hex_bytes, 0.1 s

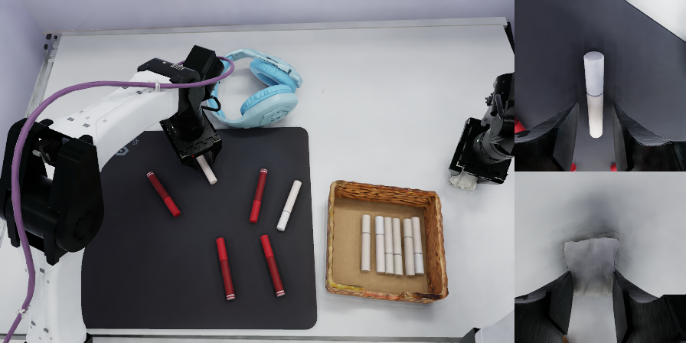R 383 720 347, 17 92 34, 92 -3 -40, 39. L -147 716 387, -11 98 16, 87 2 49, 34. Camera 737, -4 89 45, 100 4 0

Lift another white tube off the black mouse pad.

7FE7FC8007F48057F9AA5800800800800800800A5A
